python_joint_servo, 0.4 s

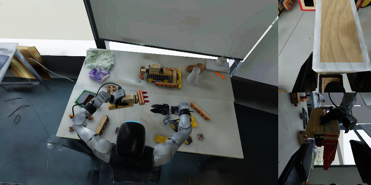R joints -77 -55 82 50 -77 -73 -86, 295 -92 165, 1 100 3, -1 -3 100, 51. L joints -85 70 -73 5 -68 24 -48, 340 72 147, 21 -75 -62, -96 -27 0, 31. Camera -153 -39 1107, 51 3 -86, 7 -100 0
right.servo_j([-1.345, -0.960, 1.427, 0.865, -1.344, -1.278, -1.503])
right.gripper.move(0.051)
left.servo_j([-1.479, 1.224, -1.280, 0.090, -1.194, 0.427, -0.842])
left.gripper.move(0.031)

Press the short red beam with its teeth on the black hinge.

right.servo_j([-1.354, -0.949, 1.435, 0.872, -1.359, -1.286, -1.517])
left.servo_j([-1.426, 1.034, -1.276, 0.370, -1.201, 0.409, -0.714])
left.gripper.move(0.000)
